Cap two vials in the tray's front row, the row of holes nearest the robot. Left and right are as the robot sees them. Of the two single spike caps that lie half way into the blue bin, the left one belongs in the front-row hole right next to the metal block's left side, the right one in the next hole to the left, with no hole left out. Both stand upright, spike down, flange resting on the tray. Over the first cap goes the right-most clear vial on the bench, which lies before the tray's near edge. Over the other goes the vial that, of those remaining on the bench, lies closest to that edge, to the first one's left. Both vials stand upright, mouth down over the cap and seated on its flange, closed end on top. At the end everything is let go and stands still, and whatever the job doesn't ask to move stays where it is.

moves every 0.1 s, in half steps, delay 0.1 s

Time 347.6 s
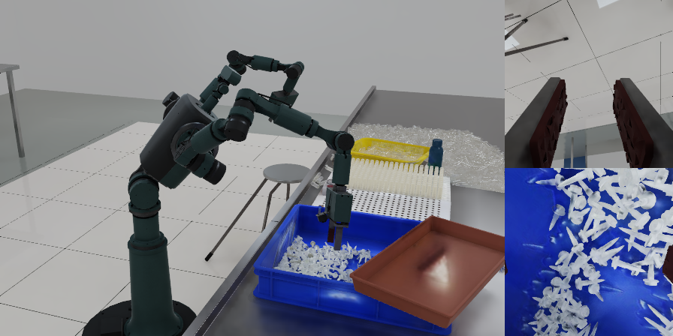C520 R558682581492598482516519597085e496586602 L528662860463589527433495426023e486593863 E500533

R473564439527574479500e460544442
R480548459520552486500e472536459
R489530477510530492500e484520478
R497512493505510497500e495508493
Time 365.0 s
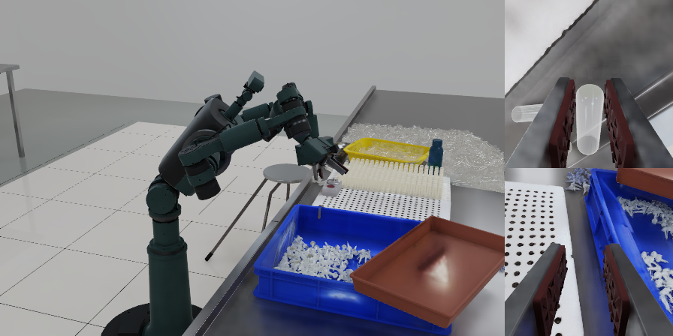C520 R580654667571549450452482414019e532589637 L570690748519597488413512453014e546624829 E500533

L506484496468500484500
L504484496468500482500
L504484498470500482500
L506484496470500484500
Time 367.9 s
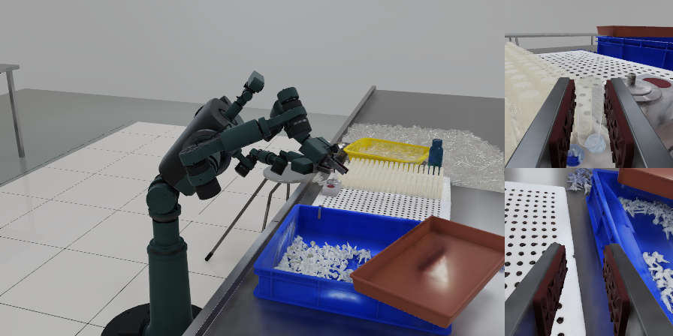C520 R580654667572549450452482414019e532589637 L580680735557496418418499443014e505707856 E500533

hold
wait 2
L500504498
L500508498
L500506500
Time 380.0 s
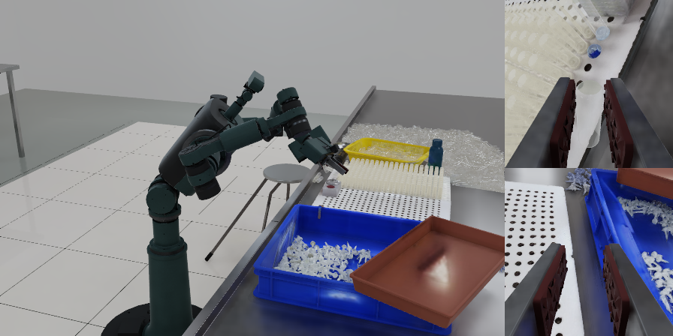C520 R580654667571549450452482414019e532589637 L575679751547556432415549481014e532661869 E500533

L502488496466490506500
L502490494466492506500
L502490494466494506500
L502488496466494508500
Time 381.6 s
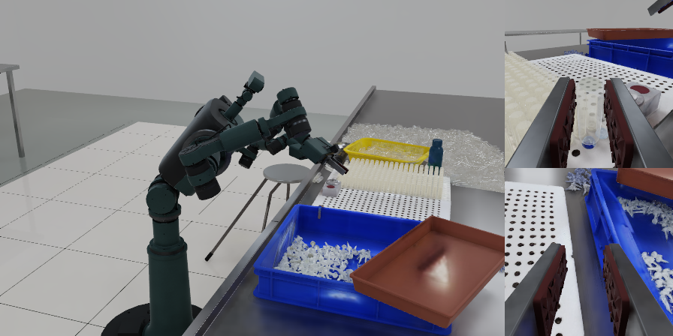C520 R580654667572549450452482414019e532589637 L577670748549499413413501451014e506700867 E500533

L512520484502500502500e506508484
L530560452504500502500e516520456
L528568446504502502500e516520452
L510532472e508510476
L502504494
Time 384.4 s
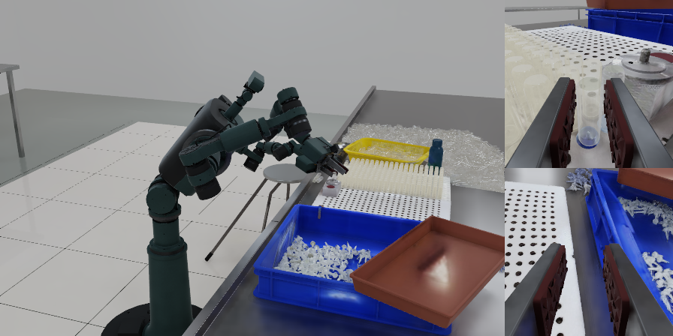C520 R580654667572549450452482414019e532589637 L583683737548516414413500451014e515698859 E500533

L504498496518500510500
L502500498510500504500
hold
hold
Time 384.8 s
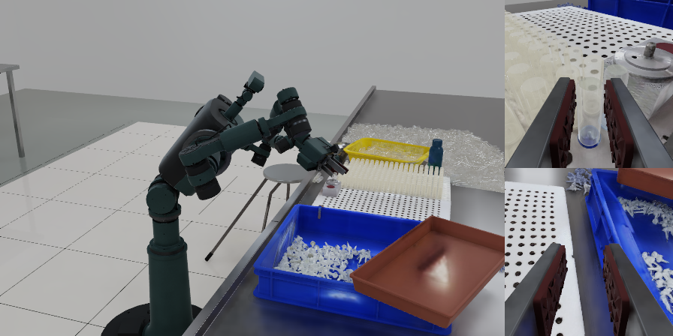C520 R580654667572549450452482414019e532589637 L583683736547524415413500451014e521693859 E500533

hold
hold
L500498500500500500508
L500496500500500500508
hold
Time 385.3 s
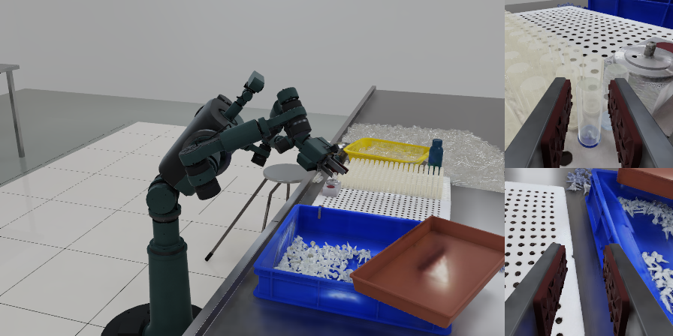C520 R580654667572549450452482414019e532589637 L583683736547525415413500451021e521693859 E500533

hold
L496496508
L492496516
L488488524
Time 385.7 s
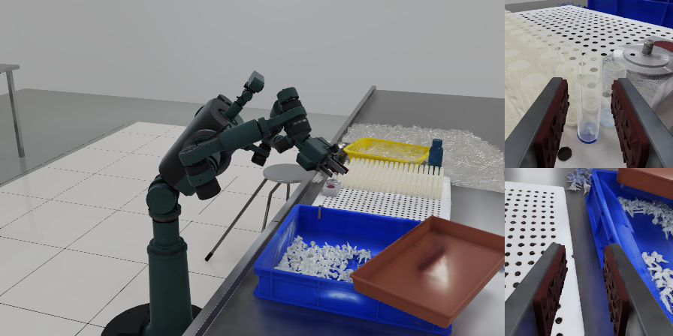C520 R580654667572549450452482414019e532589637 L582683738547525415413500451021e520692861 E500533

L484478530
L480456538
L476438544
L476432546
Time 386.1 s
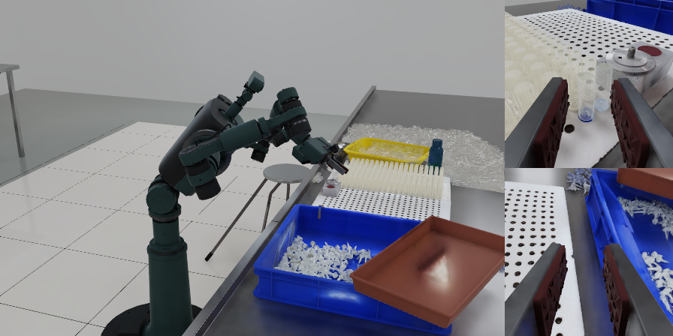C520 R580654667572549450452482414019e532589637 L578675745547525415412500452021e519688868 E500533

L476430548
L488460526
L498490506
hold
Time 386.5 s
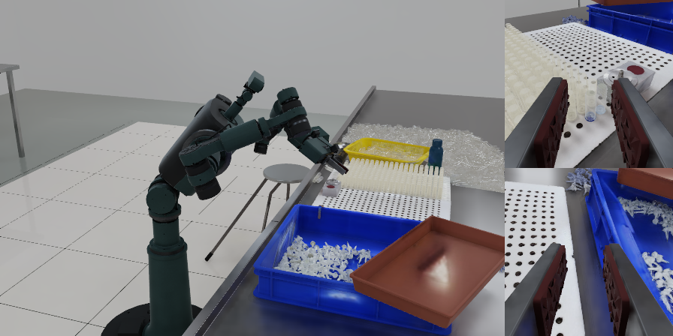C520 R580654667572549450452482414019e532589637 L575665752548525416413501451021e519682874 E500533

hold
hold
hold
hold
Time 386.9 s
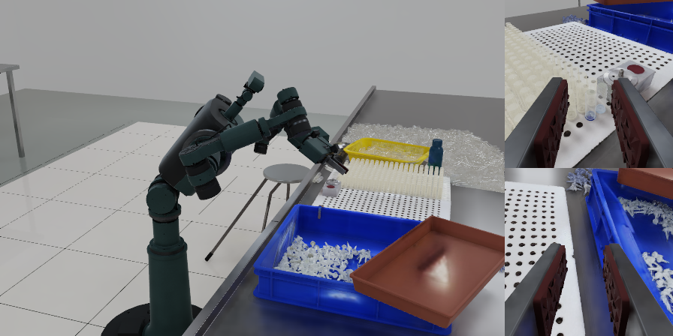C520 R580654667572549450452482414019e532589637 L575665752548525416413501451021e519682874 E500533

hold
hold
hold
hold
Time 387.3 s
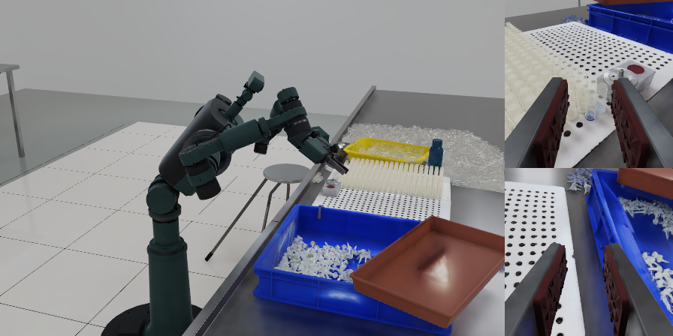C520 R580654667572549450452482414019e532589637 L575665752548525416413501451021e519682874 E500533

hold
hold
hold
hold
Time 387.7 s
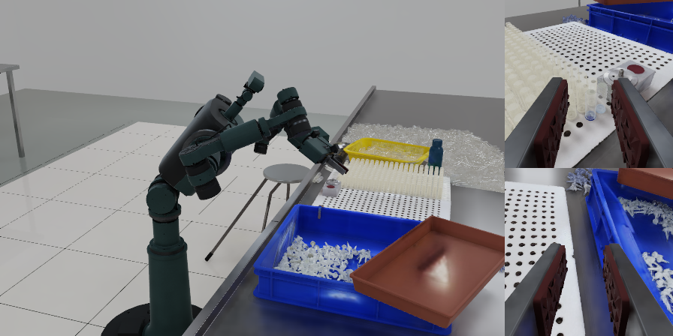C520 R580654667572549450452482414019e532589637 L575665752548525416413501451021e519682874 E500533

done
